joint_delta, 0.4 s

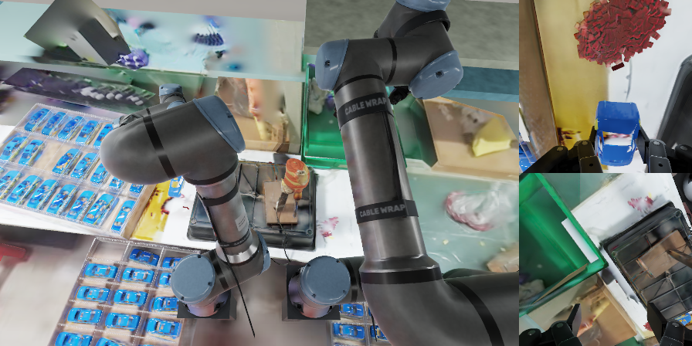R joints -84 -72 -94 -96 99 134, 395 -224 414, 13 16 -98, -79 62 0, 76. L joints -63 -109 -109 -78 106 30, 408 306 48, -49 5 -87, -12 -99 1, 46. Camera -136 -4 966, 51 0 -86, 1 -100 0

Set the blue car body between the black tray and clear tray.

R500500500500500500499 L500481489528500500460
